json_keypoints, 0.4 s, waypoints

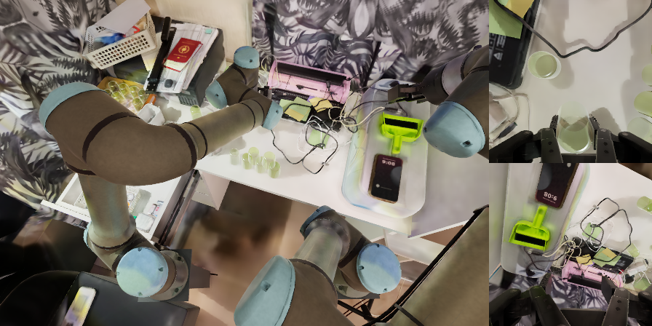R 374 -368 431, 47 -1 -88, -1 100 -2, 67. L 561 24 94, 0 0 -100, -100 9 0, 41. Camera -38 26 937, 44 1 -90, -1 -100 -2
{"right": {"points": [316.9, -366.4, 536.7, 374.3, -411.1, 431.9, 373.2, -324.2, 430.2]}, "left": {"points": [561.7, 23.8, 213.7, 531.1, 27.1, 93.8, 591.5, 21.6, 93.6]}}

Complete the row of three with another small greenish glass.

{"right": {"points": [316.9, -366.3, 536.7, 374.3, -410.9, 431.9, 373.2, -324.4, 430.2]}, "left": {"points": [443.1, 45.7, 257.7, 433.1, 49.6, 137.7, 452.9, 43.0, 137.6]}}
